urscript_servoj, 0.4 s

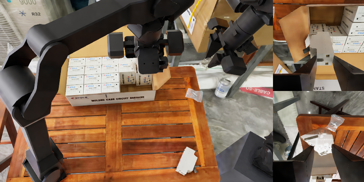R joints -36 93 77 -68 -19 105, 285 -169 130, 0 34 -94, -100 -2 -1, 27. L joints 6 105 101 -74 -16 129, 279 37 179, 34 2 -94, -2 100 1, 23. Camera -111 80 636, 51 -3 -86, -5 -100 1
servoj([-0.6319, 1.6313, 1.3470, -1.1850, -0.3391, 1.8355]) # right
rq_move(176) # right
servoj([0.0994, 1.8342, 1.7607, -1.2889, -0.2738, 2.2545]) # left
rq_move(186) # left

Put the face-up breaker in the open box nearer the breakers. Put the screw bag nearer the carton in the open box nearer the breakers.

servoj([-0.6244, 1.6323, 1.3444, -1.1804, -0.3399, 1.8463]) # right
rq_move(191) # right
servoj([0.1376, 1.8744, 1.7806, -1.2536, -0.2642, 2.2922]) # left
rq_move(218) # left
